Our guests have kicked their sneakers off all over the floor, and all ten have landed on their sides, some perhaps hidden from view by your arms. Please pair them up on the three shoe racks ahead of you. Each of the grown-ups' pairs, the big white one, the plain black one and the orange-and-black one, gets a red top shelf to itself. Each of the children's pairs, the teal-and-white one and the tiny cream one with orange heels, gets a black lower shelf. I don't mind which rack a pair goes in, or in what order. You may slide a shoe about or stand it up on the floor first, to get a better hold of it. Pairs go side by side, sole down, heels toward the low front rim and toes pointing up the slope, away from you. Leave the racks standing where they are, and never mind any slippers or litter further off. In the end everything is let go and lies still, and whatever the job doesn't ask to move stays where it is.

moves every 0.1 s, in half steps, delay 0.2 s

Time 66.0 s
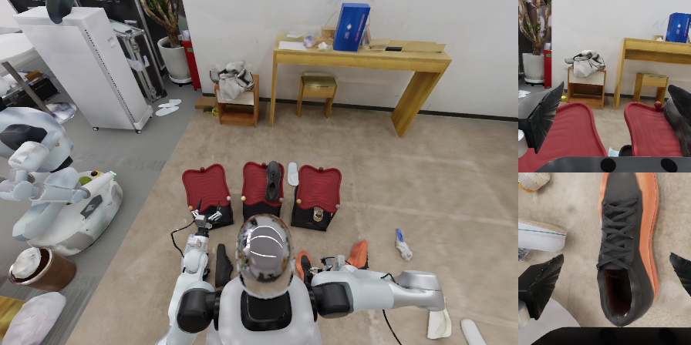C551 R581850349468588535594534502093e640707291 L434737407512481597599495487094e414765244

R490498457512502469500
R463498446507502480500
R488498465511502475500
R484502469505500486500
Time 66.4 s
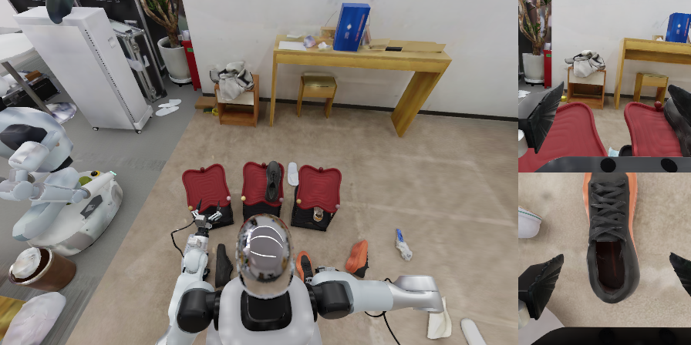C551 R579850340490590543600509503093e640710289 L434737407512481597599495487094e414765244

R485502485
hold
R502498504
R502498504
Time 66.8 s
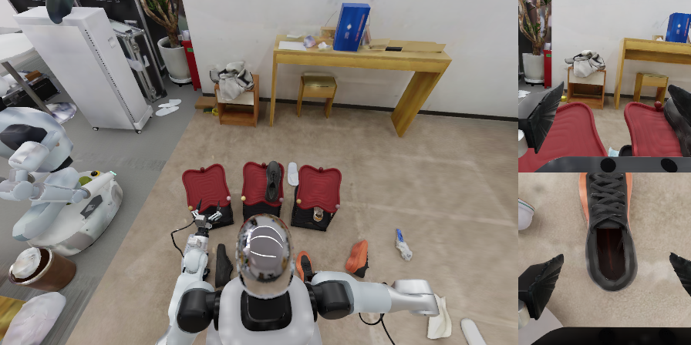C551 R578850335498588547600501503093e639716287 L434737407512481597599495487094e414765244

hold
R499512512500498500500
R497526522500494500500
R494542536502492498500
R493552544502492498500
R494550538
R498542532
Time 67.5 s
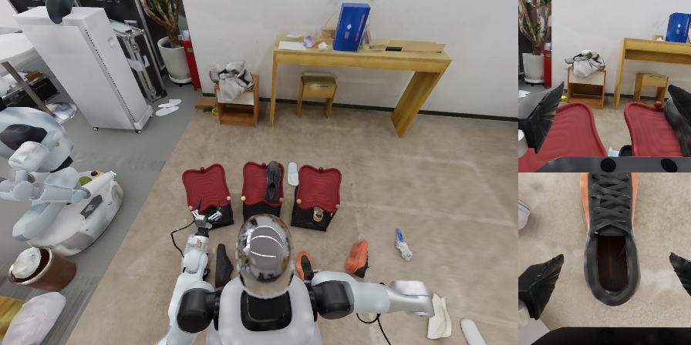C551 R577856339496589546600500508093e637720287 L434737407512481597599495487094e414765244

R499536524
R499536524
R499536522
R499536522
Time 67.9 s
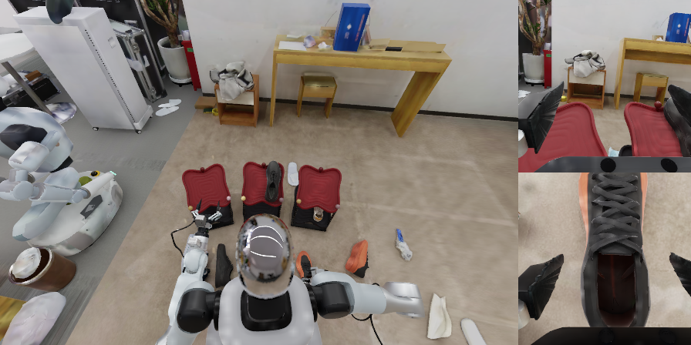C551 R576864345496588546600500509093e634728287 L434737407512481597599495487094e414765244

R499536522
R499536524
R499528520
R499522516
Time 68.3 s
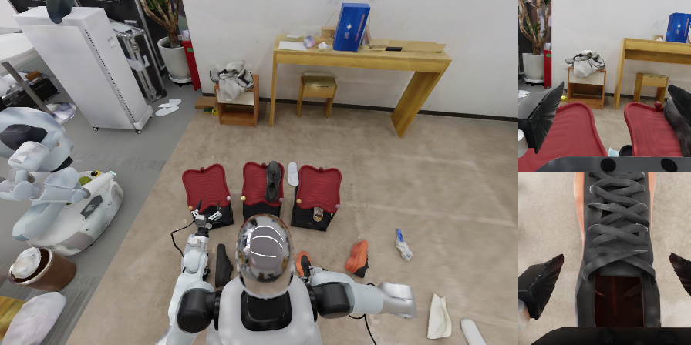C551 R576871348496588546600500509093e631734288 L434737407512481597599495487094e414765244

R500512508502500500460
R500504504502500500460
R500500500500500500460
R502500500500500500460
